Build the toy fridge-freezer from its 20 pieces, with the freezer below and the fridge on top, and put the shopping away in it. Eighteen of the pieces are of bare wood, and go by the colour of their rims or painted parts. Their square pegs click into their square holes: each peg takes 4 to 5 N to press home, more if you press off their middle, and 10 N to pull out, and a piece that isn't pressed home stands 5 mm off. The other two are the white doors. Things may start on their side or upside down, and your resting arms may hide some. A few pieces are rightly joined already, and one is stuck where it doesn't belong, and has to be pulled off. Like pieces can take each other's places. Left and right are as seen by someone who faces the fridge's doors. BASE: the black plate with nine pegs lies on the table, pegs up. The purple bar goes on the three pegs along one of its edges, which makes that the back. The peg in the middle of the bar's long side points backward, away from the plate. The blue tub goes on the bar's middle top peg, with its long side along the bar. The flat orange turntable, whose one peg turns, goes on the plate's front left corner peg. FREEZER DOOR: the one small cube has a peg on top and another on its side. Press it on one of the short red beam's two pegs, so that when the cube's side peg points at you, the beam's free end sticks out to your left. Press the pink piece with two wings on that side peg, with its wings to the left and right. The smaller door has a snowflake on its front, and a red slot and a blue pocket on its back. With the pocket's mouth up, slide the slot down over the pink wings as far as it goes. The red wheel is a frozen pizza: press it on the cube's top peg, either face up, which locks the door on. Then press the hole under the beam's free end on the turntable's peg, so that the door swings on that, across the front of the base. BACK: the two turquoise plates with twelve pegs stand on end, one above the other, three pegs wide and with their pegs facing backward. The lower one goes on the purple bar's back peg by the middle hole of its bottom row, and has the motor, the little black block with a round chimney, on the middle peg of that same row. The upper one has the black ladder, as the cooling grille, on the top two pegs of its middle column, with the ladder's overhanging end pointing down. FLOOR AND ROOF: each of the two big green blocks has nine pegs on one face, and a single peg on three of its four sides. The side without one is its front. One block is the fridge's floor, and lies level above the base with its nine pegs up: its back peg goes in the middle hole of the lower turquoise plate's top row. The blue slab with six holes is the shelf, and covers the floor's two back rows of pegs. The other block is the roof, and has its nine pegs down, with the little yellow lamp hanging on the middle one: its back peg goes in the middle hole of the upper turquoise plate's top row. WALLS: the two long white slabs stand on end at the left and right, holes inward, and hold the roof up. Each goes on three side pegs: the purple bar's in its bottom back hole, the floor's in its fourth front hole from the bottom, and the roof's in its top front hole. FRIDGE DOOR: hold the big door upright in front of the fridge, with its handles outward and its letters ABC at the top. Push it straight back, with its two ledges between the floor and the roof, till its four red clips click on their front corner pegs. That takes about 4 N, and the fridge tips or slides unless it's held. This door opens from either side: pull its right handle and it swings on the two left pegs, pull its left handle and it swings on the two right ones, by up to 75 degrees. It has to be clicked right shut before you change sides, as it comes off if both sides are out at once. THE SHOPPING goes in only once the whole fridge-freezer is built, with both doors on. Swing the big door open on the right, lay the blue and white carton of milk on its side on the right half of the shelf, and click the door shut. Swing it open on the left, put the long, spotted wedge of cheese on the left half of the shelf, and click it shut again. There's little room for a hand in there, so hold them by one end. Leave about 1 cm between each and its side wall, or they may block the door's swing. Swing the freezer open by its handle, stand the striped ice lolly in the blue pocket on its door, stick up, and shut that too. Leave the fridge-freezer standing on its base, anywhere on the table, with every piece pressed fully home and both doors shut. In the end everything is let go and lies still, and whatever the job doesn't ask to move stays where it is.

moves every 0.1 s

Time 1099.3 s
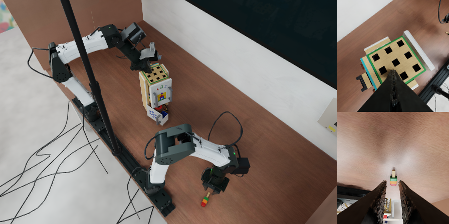C554 R545758331487597479586501450025 L478698452557582497494500400000

L492531503497499513500
L491531503497499513500
R500506497 L491532503497499513500
R499511494 L491532502497498513500
R496515493 L492531503497498513500
R494515495 L492531503497498513500
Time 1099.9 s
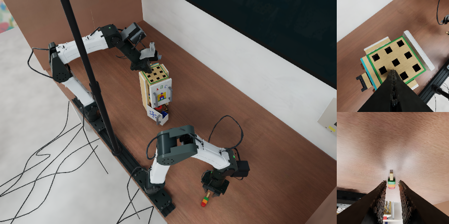C554 R545762330487597479586500449025 L478698452557582497494500400000

R495511497 L492531503497499513500
R496509498 L491531503497499513500
R497508498 L491532503497499513500
R497508498 L491532502497498513500
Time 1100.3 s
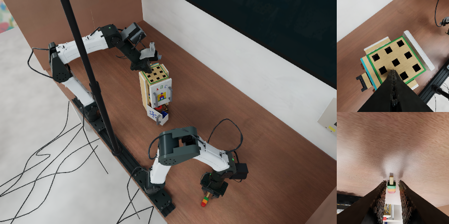C554 R544765329487597479586501450025 L478698452557582497494500400000

R497507498 L491531502497498513500
R497507498 L492530503497498513500
R497506498 L492530503497499513500
R497505499 L491531503497499513500
